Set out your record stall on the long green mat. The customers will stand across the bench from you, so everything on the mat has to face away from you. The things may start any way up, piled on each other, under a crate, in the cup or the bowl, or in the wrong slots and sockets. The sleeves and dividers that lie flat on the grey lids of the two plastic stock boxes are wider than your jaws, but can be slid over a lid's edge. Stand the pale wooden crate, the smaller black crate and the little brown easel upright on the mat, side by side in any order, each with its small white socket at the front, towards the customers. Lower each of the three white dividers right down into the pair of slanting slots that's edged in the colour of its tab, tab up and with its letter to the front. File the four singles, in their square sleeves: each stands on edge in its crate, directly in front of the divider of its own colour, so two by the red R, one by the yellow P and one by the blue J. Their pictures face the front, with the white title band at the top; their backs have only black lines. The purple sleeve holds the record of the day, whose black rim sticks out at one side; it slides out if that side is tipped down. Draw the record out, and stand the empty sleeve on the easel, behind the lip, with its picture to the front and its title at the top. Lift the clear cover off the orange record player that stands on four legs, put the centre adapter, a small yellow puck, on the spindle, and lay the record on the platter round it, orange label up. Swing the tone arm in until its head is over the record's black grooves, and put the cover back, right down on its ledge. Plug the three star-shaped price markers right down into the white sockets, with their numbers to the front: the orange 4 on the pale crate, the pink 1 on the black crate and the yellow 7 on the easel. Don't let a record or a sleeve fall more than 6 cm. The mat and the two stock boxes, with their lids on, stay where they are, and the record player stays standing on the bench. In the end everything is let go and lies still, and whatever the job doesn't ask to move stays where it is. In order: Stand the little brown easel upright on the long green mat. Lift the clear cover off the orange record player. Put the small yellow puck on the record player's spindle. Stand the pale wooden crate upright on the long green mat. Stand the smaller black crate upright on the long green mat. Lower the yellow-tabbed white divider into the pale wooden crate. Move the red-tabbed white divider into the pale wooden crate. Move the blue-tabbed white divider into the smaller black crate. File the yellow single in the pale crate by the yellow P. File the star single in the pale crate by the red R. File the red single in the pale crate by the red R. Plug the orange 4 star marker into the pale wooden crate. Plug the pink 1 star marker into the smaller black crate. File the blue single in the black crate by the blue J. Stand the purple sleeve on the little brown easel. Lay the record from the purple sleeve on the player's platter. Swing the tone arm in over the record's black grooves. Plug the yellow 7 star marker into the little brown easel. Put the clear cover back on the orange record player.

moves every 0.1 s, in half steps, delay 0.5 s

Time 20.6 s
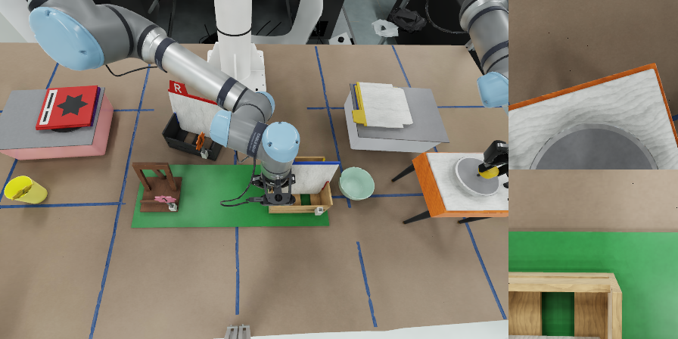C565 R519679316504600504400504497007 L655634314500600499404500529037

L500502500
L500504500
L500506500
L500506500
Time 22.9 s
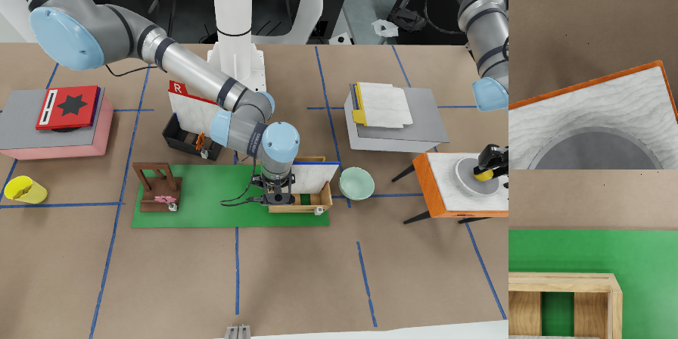C565 R519680316504600504400504497007 L655638314500600499404500529037

hold
hold
R500500500500500498517 L500500500500500498516
R500500500500500498517 L500498500500500498516
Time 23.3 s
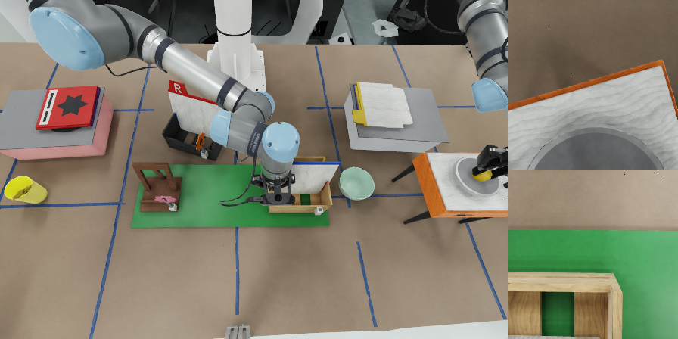C565 R519680316504600504400504497007 L655639314500600499404500529037

R500498500500500500517 L500498500500500498516
R500498500500502500517 L500496500500500498516
R498474498500502500508 L498474500500500500513
R496452498 L496450500
R484420495500502500508 L496432508
R472396491500502500508 L495418516
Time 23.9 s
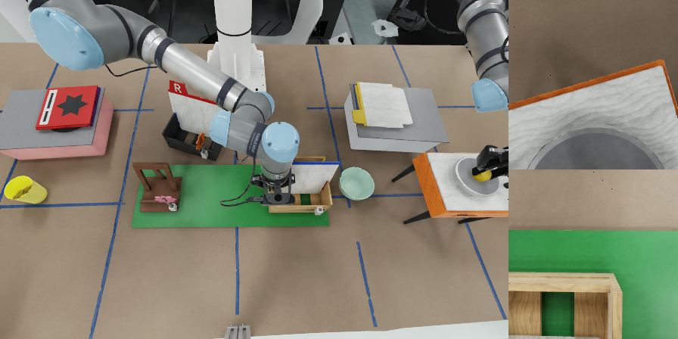C565 R519679316504600504400504497016 L655639314500600499404501529039

R436376493500506502508 L489436554500496504500
R402362493500510502508 L484456585500494504500
R365366512500514502500 L478482631500490506500
R336374530498516502500 L474502665502486508500
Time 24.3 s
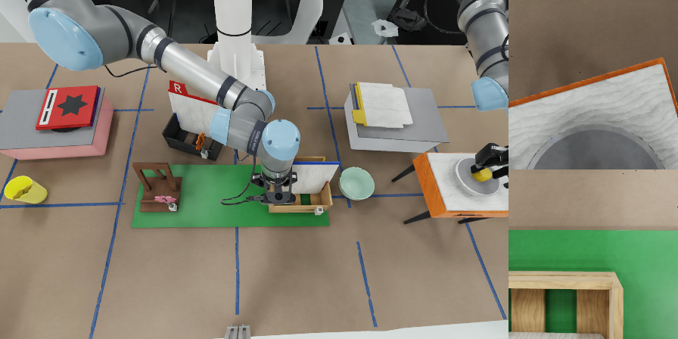C565 R519676316505600504400505498024 L655636314501600500404501529053

R317398557498516502500 L469520689502484508500
R306418579498516504500 L464534703502482508500
R303442599498516504500 L462546706502482510500
R302462613498518504500 L462554708502482510500
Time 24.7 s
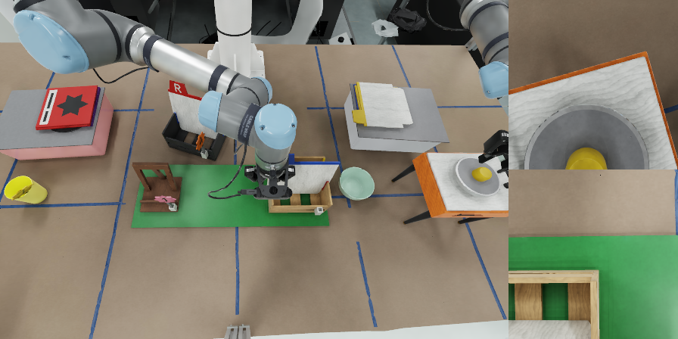C565 R511661316504600504400504500032 L654629321500600500404500528053

R306484625498518504500 L462564708502482510500
R309500633498518504500 L462570706502482510500
R319520644498518502500 L462578700502484510500
R327534652498516502500 L463584694502484510500
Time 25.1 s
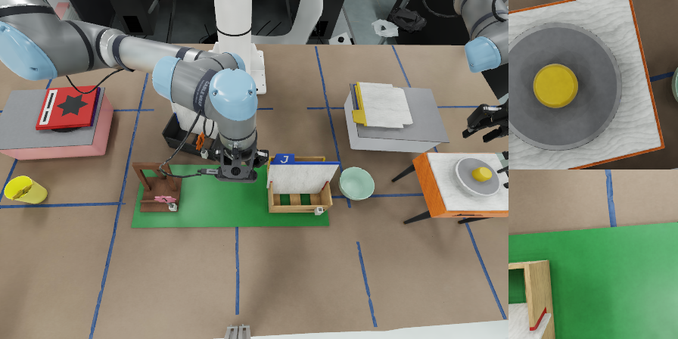C565 R490649322504600503400503507032 L651632343497600500402497521053

R336550656498516502500 L468580673500486508500
R342562659500516502500 L471574653500486508500
R356576659500516502500 L478560621500488506500
R366586660500516502500 L482546593500492506500
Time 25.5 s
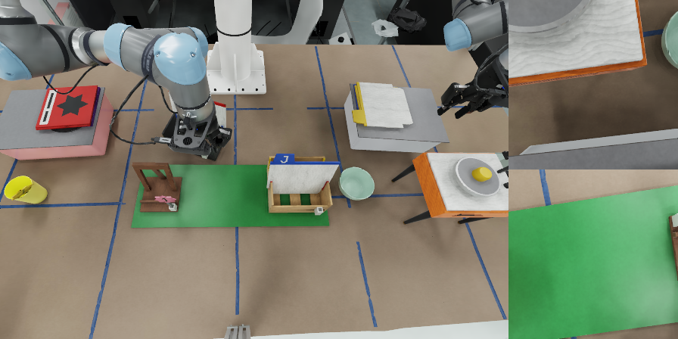C565 R467647337502600502401502515032 L646641368493600501401493513053

R387584645498514502500 L487530561500494504500
R406580628498514502500 L492518538
R429568603498510502500 L497510520
R446556582498508502500 L500504510
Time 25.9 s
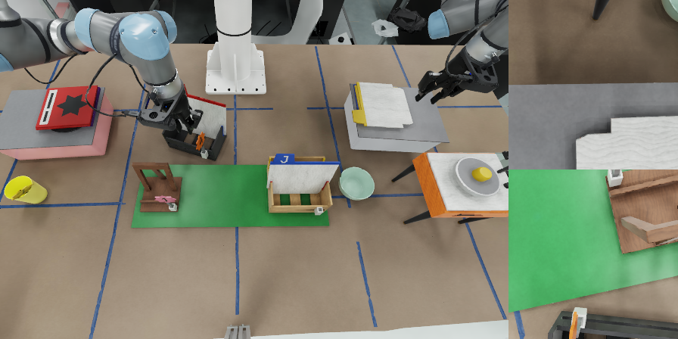C565 R447654356502600501402502521032 L643651388490599500401490507053

R465538554 L500502504
R478524533
R489514520
R496506510
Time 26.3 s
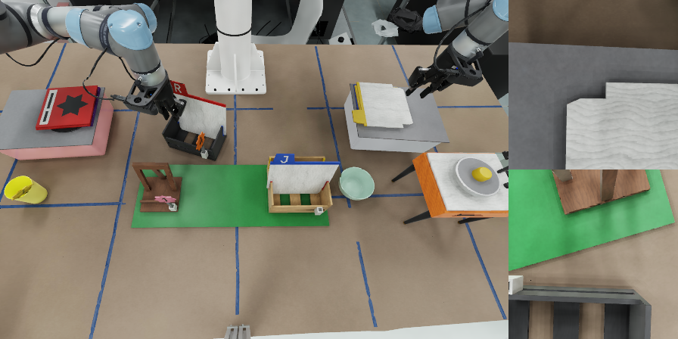C565 R434664373501600500404501527032 L641654395488599500401488505053

R498504504
hold
hold
R502498496
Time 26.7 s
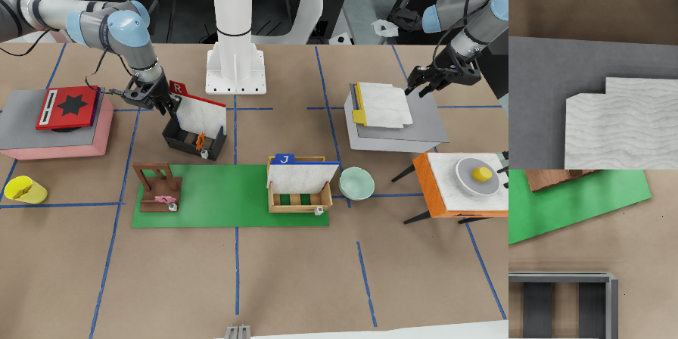C565 R429668379501600500404501529032 L641654396488599500401488505053

R502498496
R502498496
hold
hold
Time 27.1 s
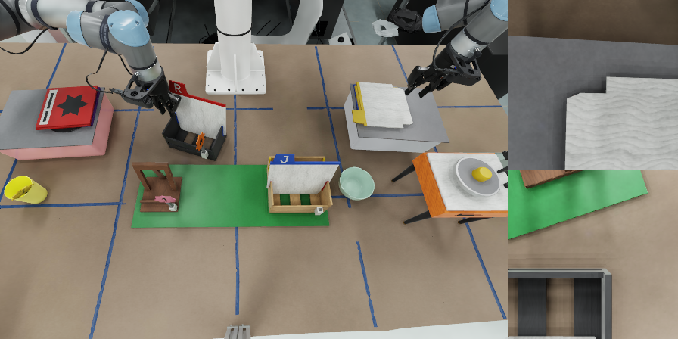C565 R429669380500600499404501530032 L641654396488599500401488505053

hold
hold
hold
hold
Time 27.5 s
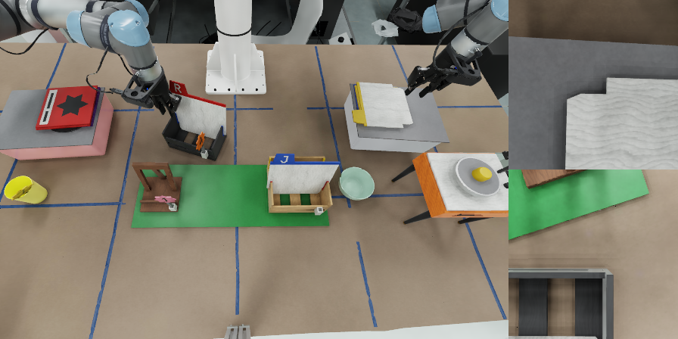C565 R429669379501600499404501529032 L641654396488599500401488505053

R500518502 L504524502500500496500
R500536502 L506548500500500492500
R500556500 L508570500501500488500
R500572502 L510584500501500486500
R500570500 L508578500501500488500
R500566502 L506568500500500492500
R500548502 L502552500
R500532502 L502538500
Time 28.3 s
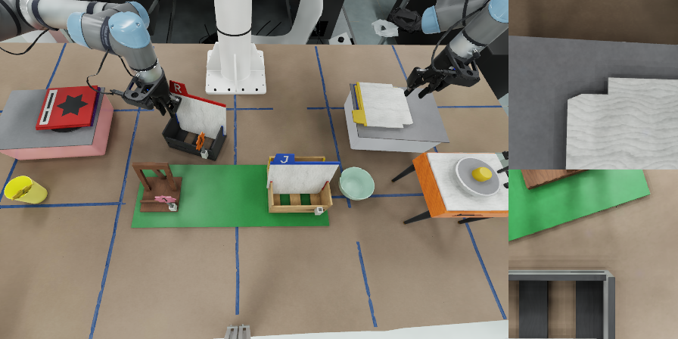C565 R429671379501600500404501529032 L641657396490599500401490505053

R498516502502500500468 L500524500
R498506502502500500468 L500516500
R498502502502500500468 L500508500
L500506500
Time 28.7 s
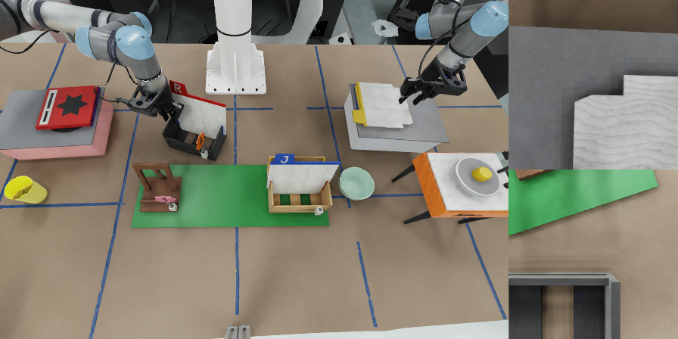C565 R429679379501600500404501530032 L642666396494600500400494505053

R500498500500500500482
R500496500500500500493
R500496498500500500493
R500496498500500500493
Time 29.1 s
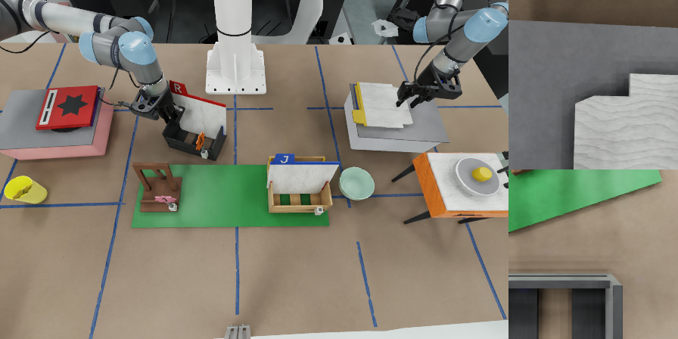C565 R429681379500600500404500530019 L642669396495600500400495505053

hold
hold
hold
hold
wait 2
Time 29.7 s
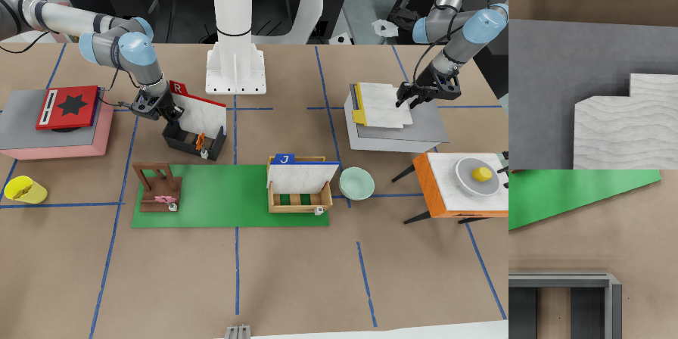C565 R429681379500600500404500530007 L642670396495600500400495505053

hold
R500480502 L502496500500500508500
R500458502 L502492500501500516500
R507446486500498500493 L502492500501500516500
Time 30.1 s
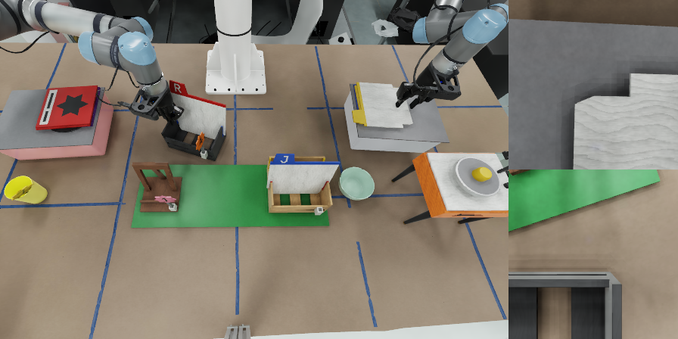C565 R429681379500600500404500530007 L642670396495600500400495505053

R516442469500496500493 L502494500501500512500
R535458432500490500493 L492496500500500508500
R553474398500484500493 L484496501
R573490363500478500493 L470498501
R584500338500474500493 L460498502
R593504322500472500493 L448498502
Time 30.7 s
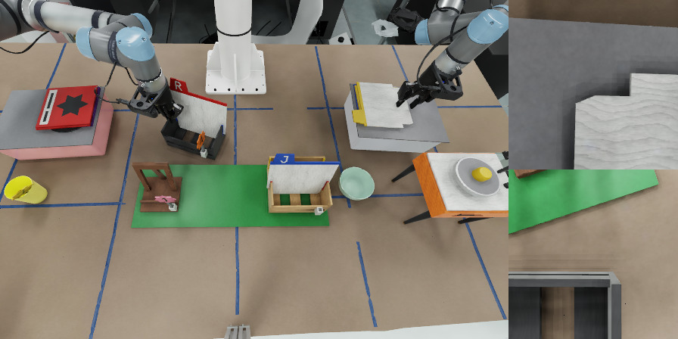C565 R430676378501600500404500529007 L642669396490599501401490505053

R599506312500472502493 L440496503
R601506309500470502493 L436498503
R601506307500470500493 L432496503
R595506322500472500493 L436498503
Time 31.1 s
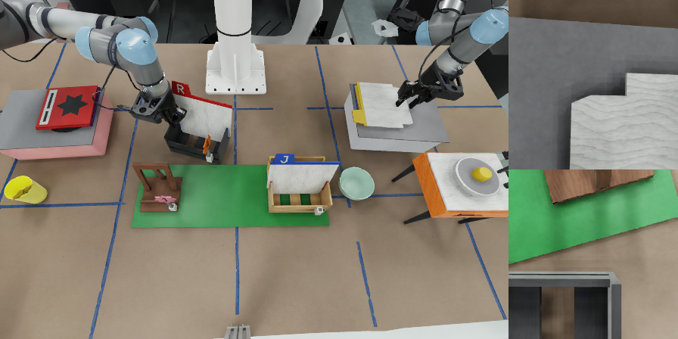C565 R437673366501600500403501522007 L641669396488599500401488504053

R586506338500476500493 L440498503
R568504369500480500493 L456498502
R553504396500484500493 L470498501
R533502432500490500493 L482496501
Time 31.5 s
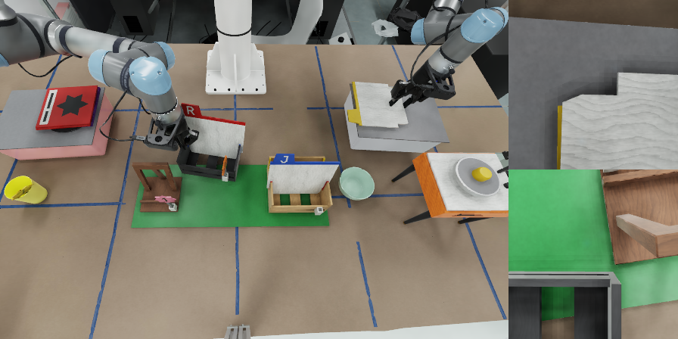C565 R449674344500600500401500510007 L634669396488599500401488505053

R520502459500494500493 L490496500
R511502477 L494496500
R505502488
R502500494
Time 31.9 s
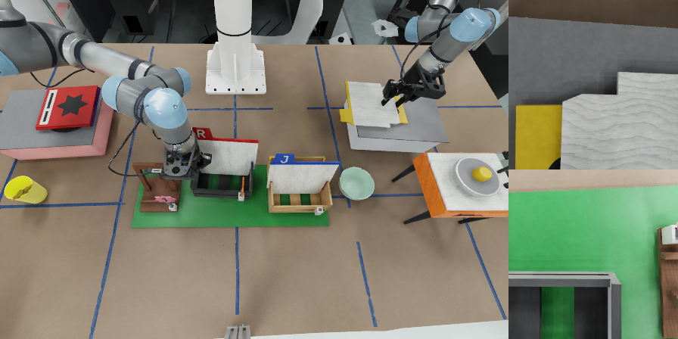C565 R459675325500600500400500500007 L627669397488599500401488505053

hold
hold
hold
hold
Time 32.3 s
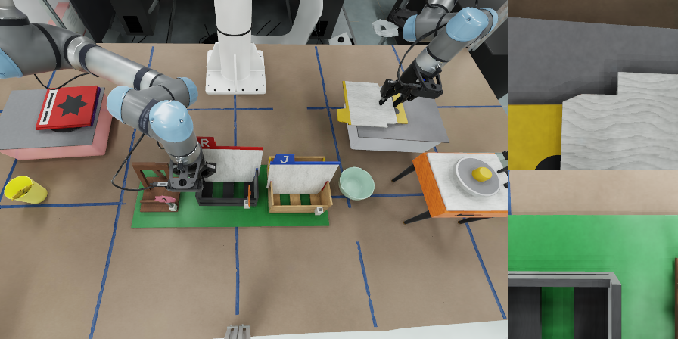C565 R461675321500600500400500498007 L626669397488599500401488505053

hold
hold
hold
hold
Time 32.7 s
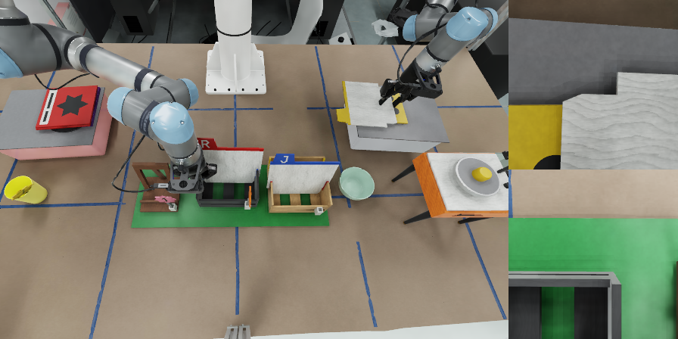C565 R461675320501600500400501498007 L626668396488599500401488505053

hold
R498504500
R498504500
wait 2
R500516502496500496493
R502530502492500492493
R502534504492500492493 L500478500
R504536504494500494493 L502456500
R502526502496500496493 L480434499499500484474
R502518502 L458416498500500468474
R502510502 L426408498496500448474
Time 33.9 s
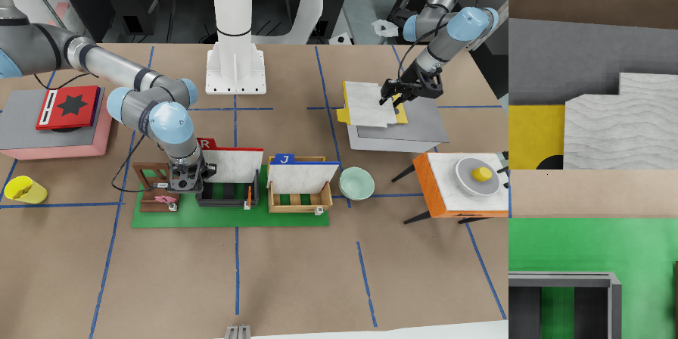C565 R461676320501600500400501498007 L626669397488599500401488505053

R502504502 L402406499497500432490
L386408501496502424487
L382410502496502422500
L380414506496502420500
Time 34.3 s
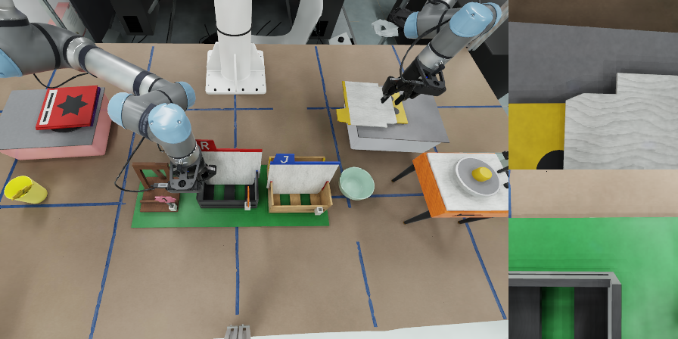C565 R461680320504600497400504498007 L625664396491600500401491504053

L376416506496502418500
L363420508496502412500
L350422507494502408500
L337438510495502402500
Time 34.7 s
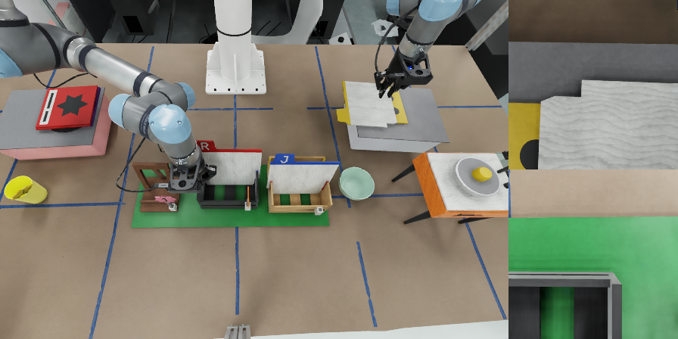C565 R461680320504600497400504498007 L613654396519598500402519504027

L329454512495504398500
L349496515495504396500
L373534516495504400500
L427580517495504400500
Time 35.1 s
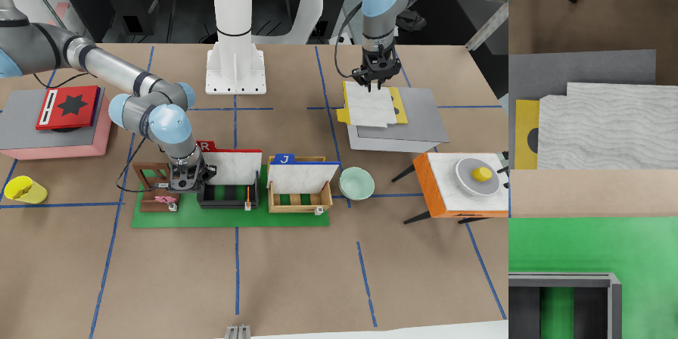C565 R461680320504600497400504498007 L600647396548588499412548503027

L475620517495504398500
L511630515495504404500
L533628514496502412500
L538606510495502430500
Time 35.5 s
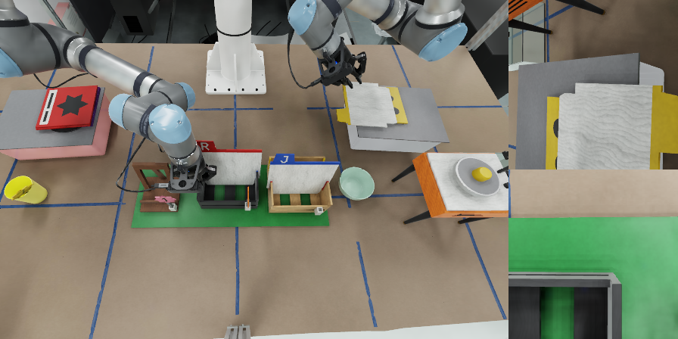C565 R461680320504600497400504498007 L583645397579561497439579502027

L536586508497502444500
L526556505498502462500
L516536503499500478500
L508518500501500488500
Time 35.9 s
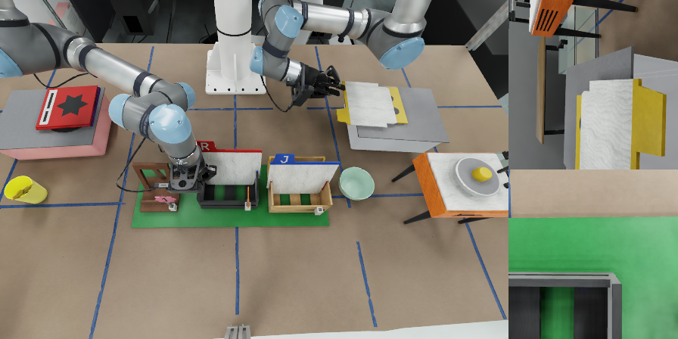C565 R461680320504600497400504498007 L580658399597524496476597501027

L502510500
L498504500
hold
hold
